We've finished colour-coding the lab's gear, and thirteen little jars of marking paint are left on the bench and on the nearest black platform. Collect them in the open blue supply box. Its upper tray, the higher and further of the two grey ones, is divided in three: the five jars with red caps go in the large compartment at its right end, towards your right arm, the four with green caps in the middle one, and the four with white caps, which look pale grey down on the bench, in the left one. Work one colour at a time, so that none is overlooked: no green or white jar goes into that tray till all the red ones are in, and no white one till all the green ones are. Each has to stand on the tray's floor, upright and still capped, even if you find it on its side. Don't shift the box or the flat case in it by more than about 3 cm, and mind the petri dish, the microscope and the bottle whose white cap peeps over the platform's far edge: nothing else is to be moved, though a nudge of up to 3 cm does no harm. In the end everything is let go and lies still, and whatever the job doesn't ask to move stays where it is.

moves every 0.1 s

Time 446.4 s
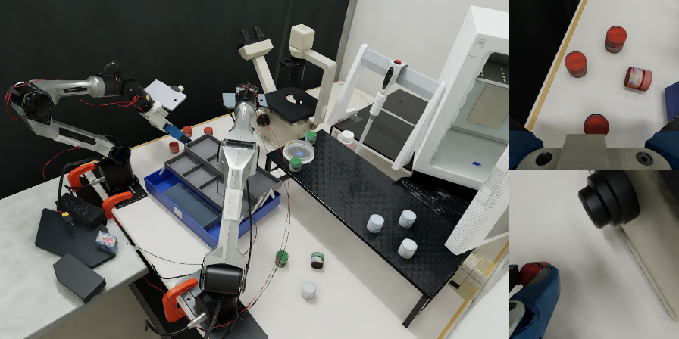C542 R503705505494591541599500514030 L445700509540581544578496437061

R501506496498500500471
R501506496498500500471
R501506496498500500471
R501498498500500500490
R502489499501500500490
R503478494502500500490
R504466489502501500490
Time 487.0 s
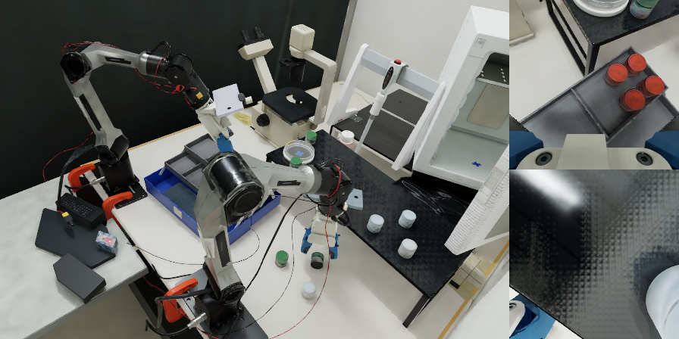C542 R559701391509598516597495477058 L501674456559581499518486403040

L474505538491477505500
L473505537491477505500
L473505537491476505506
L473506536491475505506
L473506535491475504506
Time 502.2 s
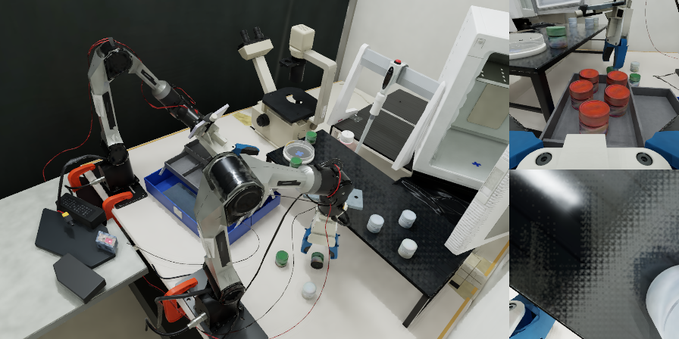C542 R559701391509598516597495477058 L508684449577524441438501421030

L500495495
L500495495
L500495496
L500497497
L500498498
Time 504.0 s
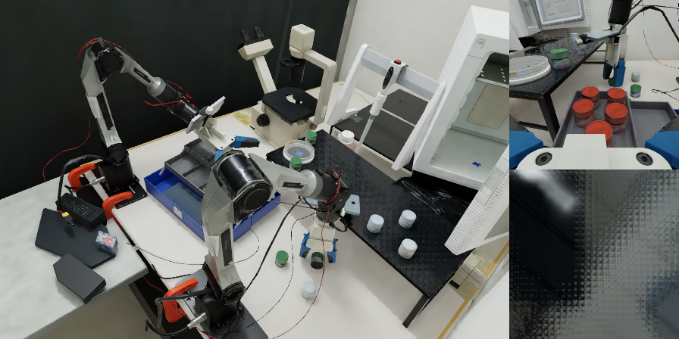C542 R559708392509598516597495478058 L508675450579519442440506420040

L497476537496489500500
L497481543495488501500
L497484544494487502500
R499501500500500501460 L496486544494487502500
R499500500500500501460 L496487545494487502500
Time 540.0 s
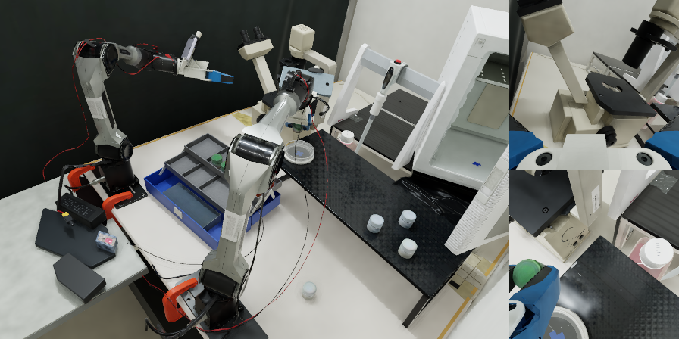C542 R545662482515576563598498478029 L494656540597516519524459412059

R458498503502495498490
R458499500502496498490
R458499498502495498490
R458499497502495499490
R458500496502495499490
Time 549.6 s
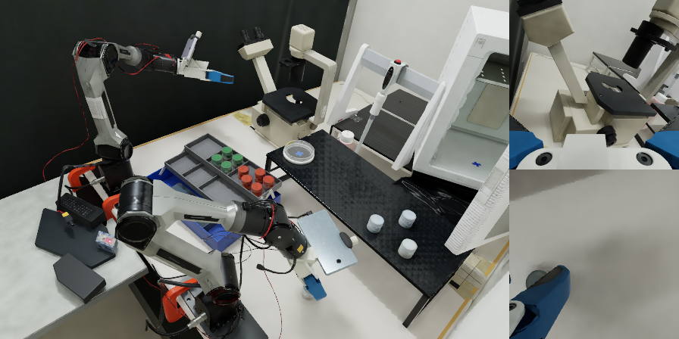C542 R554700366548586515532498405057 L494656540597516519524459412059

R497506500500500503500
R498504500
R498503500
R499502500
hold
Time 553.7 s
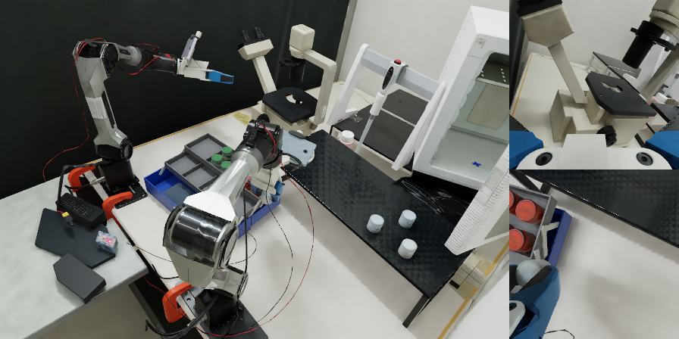C542 R522674417512590542590508458030 L494656540597516519524459412059

R476483533501488499490
R475486533501488499490
R475488533501488499490
R475490533501488499490
R474492534501488499490
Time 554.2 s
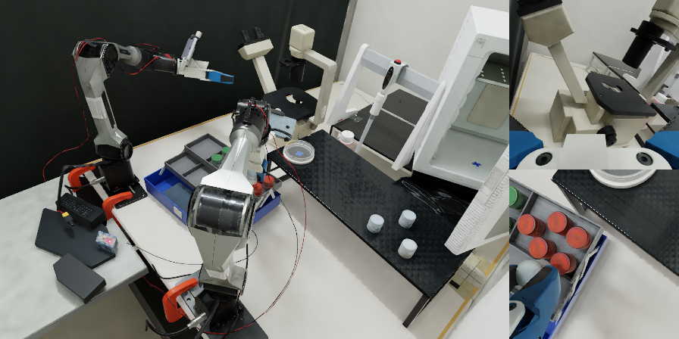C542 R511670431504590543597508475030 L494656540597516519524459412059

R473493534501488498490
R474494534501488498490
R474494535502488498490
R473494535502488498490
R473494535503487498490
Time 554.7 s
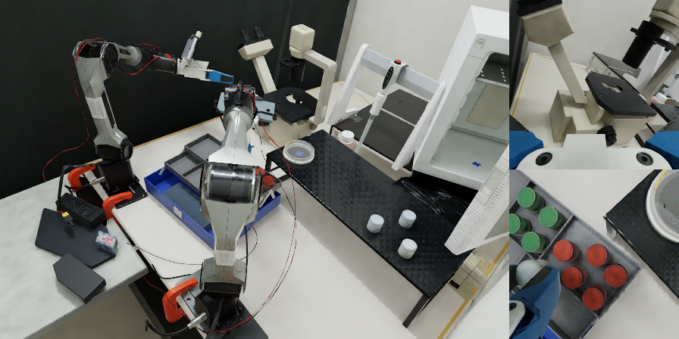C542 R499671445498591541599506492030 L494656540597516519524459412059

R472494536503487497490
R471494537504487497490
R470494536504488498490
R471494536504488497490
R471494537504488497490
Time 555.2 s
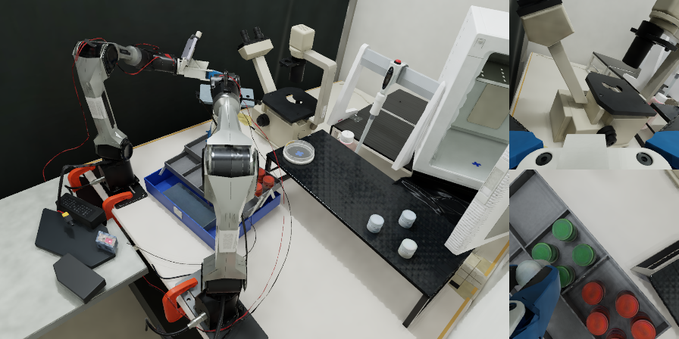C542 R487672458493591541600504509030 L494656540597516519524459412059

R471494536504488497490
R471496534504488497490
R471497533504488497490
R471497531504488497490
R470497531504489497490
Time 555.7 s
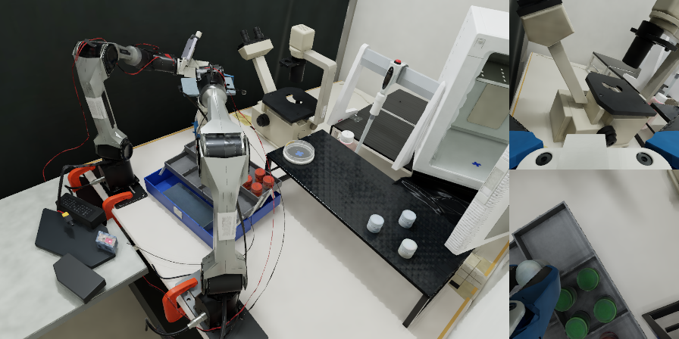C542 R476674471489590542597500524030 L494656540597516519524459412059

R470498531505489497490
R471498529505489498490
R480506519502492498490
R489511512500495498490
R493512506498497499490
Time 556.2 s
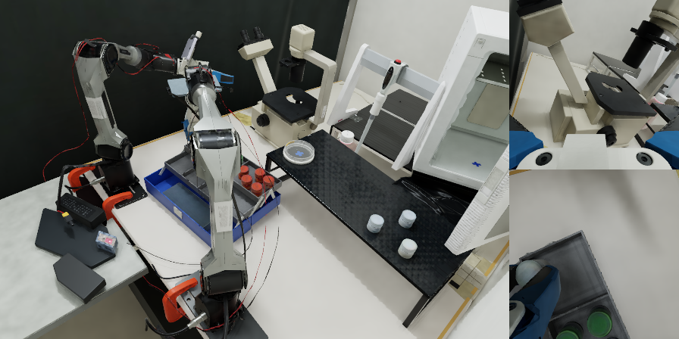C542 R467680481487590541593497536030 L494656540597516519524459412059

R495505504
R496502502500499500490
R497501501500499500490
R497501501
R497500501
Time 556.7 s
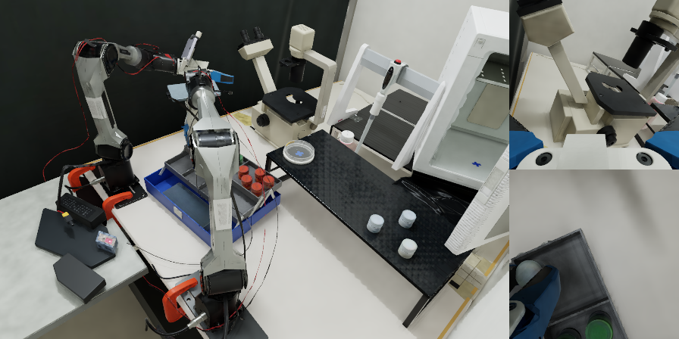C542 R467684481488592538593497537030 L494656540597516519524459412059

R497500501500500500490
R497502501
R497502501
R497500501500499500490
R496501501
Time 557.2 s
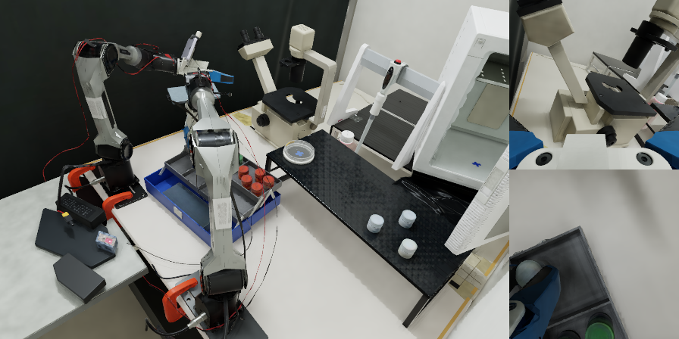C542 R467687481488592537593497537030 L494656540597516519524459412059

R496499501
R497498501
R497498501
R497498501
R497498501
R497498501
R497498501
R497498501
R498498501
hold
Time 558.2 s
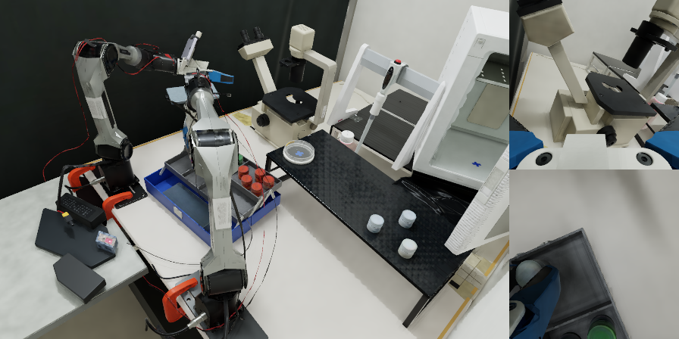C542 R466687481488592537593497537030 L494656540597516519524459412059

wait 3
R500499500500500500514
R500499500500500500511
R500499500500500500508
hold
hold
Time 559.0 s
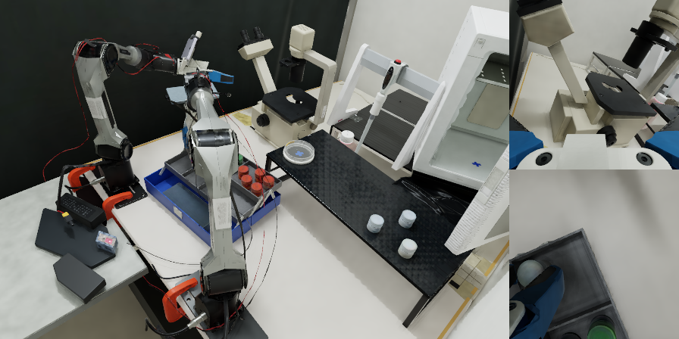C542 R466687481488592537593497537039 L494656540597516519524459412059

hold
R501491500502500500500
R501483501503500501500
R512471495504503501500
R524460489505505502500
R535464482503508501500
R542475478500509501500
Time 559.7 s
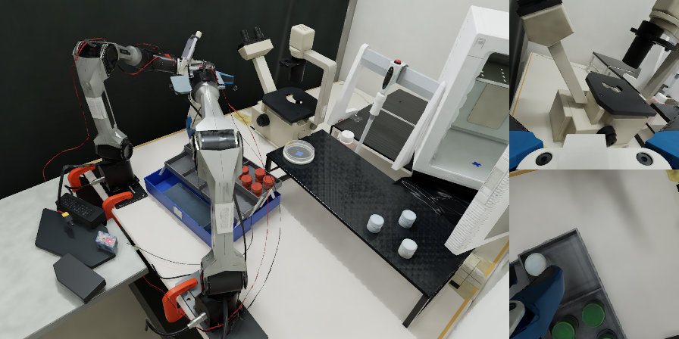C542 R472674479488589544594496534039 L494656540597516519524459412059

R543487477498510500500
R542492475497510501500
R541493475498510501500
R540492475498510501500
R540492475499510501500
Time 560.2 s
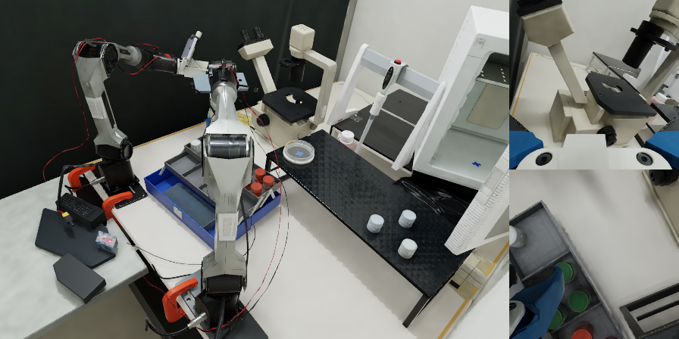C542 R488669471493590544598497522039 L494656540597516519524459412059

R540493475499510501500
R540494475499510501500
R540494475499510501500
R540494474499510500500
R539495473499510500500
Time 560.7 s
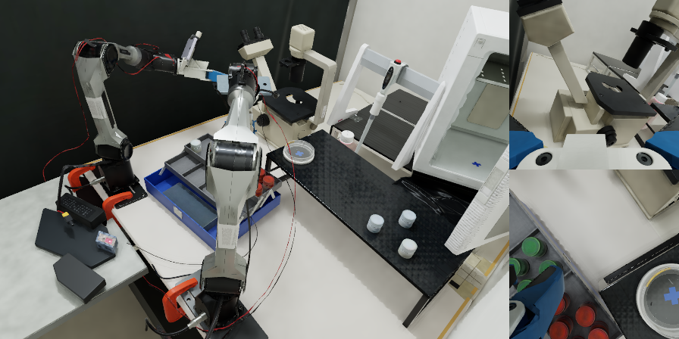C542 R504666463499589545600497508039 L494656540597516519524459412059

R539495472499510500500
R539496472499510500500
R538496473499510500500
R538497473499510500500
R538497472499510500500
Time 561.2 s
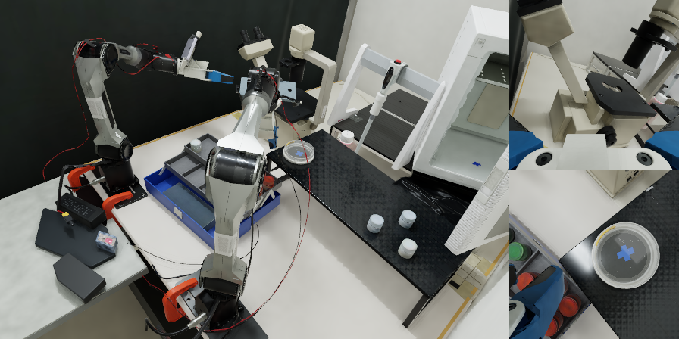C542 R520662454506589545600497493039 L494656540597516519524459412059

R537497472499510500500
R537497472500510500506
R538498472500510500506
R537498472500510500500
R537498473500510500500
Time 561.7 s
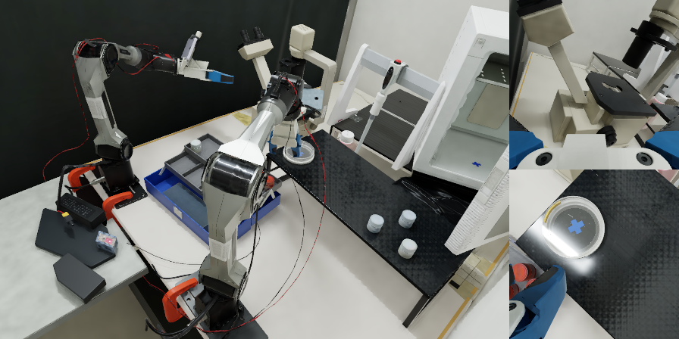C542 R536660444513588545598496479045 L494656540597516519524459412059

R537498473500511500500
R536498473500510500500
R536498472500511500505
R535499472500511500505
R535499472500511500500
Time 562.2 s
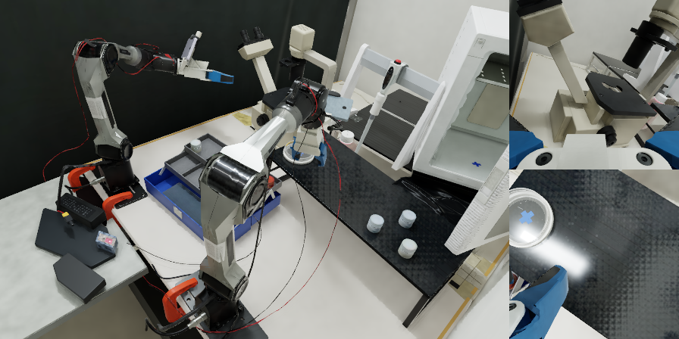C542 R552658435521587544593496464049 L494656540597516519524459412059

R535499472500510500500
R535498472501510499500
R535496474501510499500
R536495475502511499506
R537494475502511498506
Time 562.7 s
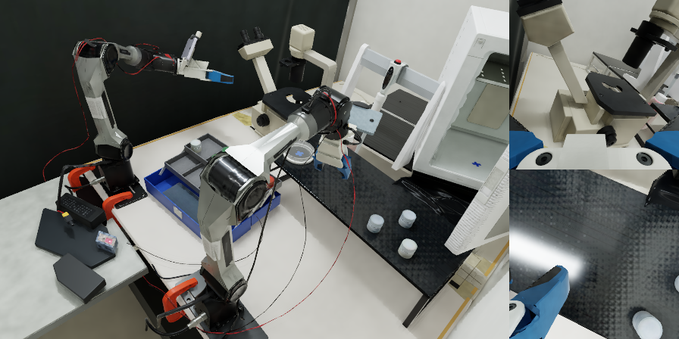C542 R566657424528587541587496450054 L494656540597516519524459412059

R538495476502511498500
R539496477502511498500
R540497477502510498500
R539497477502510498500
R539497476502510498506
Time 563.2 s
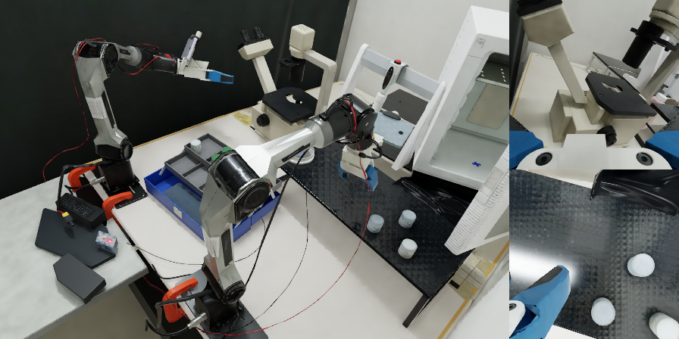C542 R581656414536586538578495438056 L494656540597516519524459412059

R540497476503511498506
R539498476503511498500
R540498476503510498500
R540499476503510498500
R539499476503510498500
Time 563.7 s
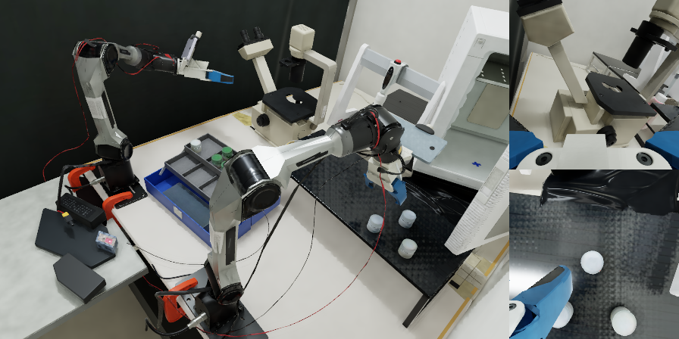C542 R596655404542584535568496427060 L494656540597516519524459412059

R537500476503510498500
R534500479502509498500
R529500481502507497500
R520500488502505498500
R514506493501503500500
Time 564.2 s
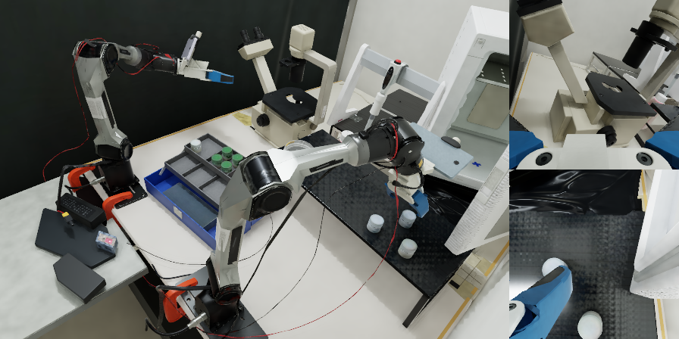C542 R607656398547582532561496420060 L494656540597516519524459412059

R510510497
R508513497500502502500
R506509497
R504509497
R504509497500501502500
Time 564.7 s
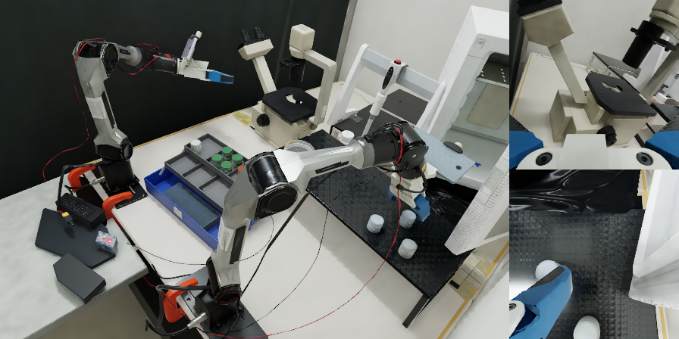C542 R609659398546583532560497420060 L494656540597516519524459412059

R504510497
R504512497499501503500
R504511497
R503509497
R502506496
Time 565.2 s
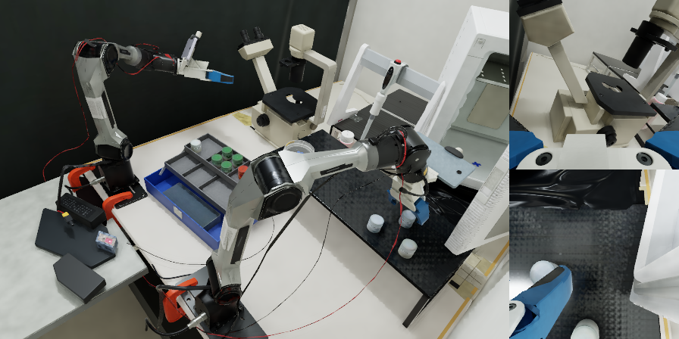C542 R609663398544584531560498420060 L494656540597516519524459412059

R502504496
R501504496
R502504496
R502504496
R501504496
R501504497
R500503498
hold
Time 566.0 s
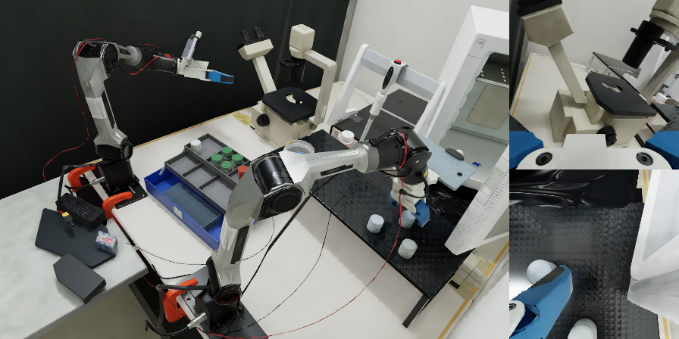C542 R610663397544584531559498420060 L494656540597516519524459412059

hold
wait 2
R501508500500500502500
R502515501499500504500
R502517501499500505500
R502515501499500504500
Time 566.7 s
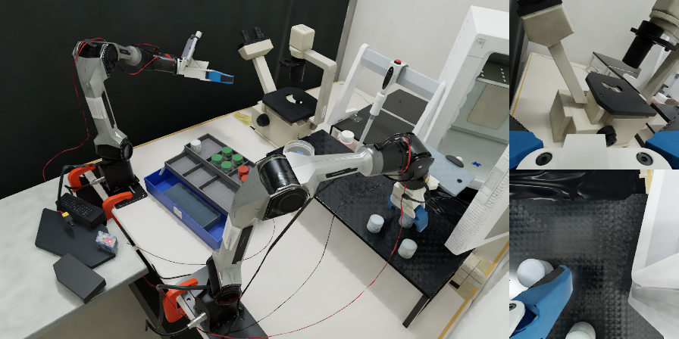C542 R610669397540587530559500419060 L494656540597516519524459412059

R501506501500500502460
R500499501500500500460
R500496501500500500460
R500496501500500500471
R500496501500500500471
